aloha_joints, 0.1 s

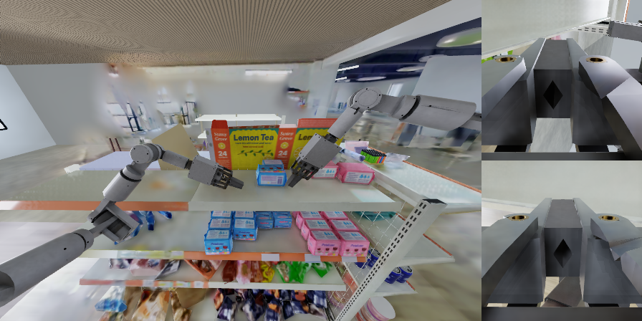R joints 28 40 -2 -89 120 75 60, 551 -195 459, 10 45 -89, 4 -90 -44, 0. L joints 26 72 -64 -95 -84 72 -75, 556 16 446, -2 -91 -42, 4 -42 91, 0. Torso joints 138. Base. Camera 96 -1 779, 90 2 -44, 1 -100 -1
[0.455, 1.260, -1.109, -1.664, -1.460, 1.253, -1.310, 0.00, 0.482, 0.704, -0.043, -1.560, 2.097, 1.311, 1.048, 0.00, 0.138, 0.000, 0.000, 0.000]

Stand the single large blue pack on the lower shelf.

[0.424, 1.269, -1.104, -1.619, -1.464, 1.260, -1.288, 0.00, 0.475, 0.703, -0.039, -1.523, 2.101, 1.326, 1.017, 0.00, 0.138, 0.000, 0.000, -0.001]
